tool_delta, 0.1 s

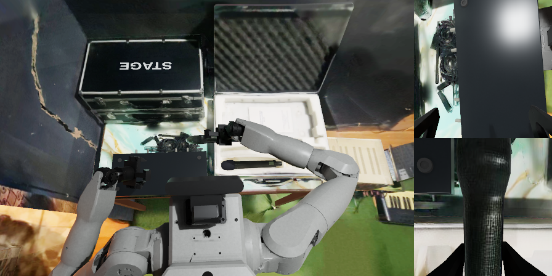R 40 1239 437, -36 92 11, -4 -13 99, 38. L -296 1131 247, 44 86 28, -4 33 -94, 89. Camera 1364, -1 94 34, 100 1 0

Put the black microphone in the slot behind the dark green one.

R401466453503500504462 L500500500500500500501
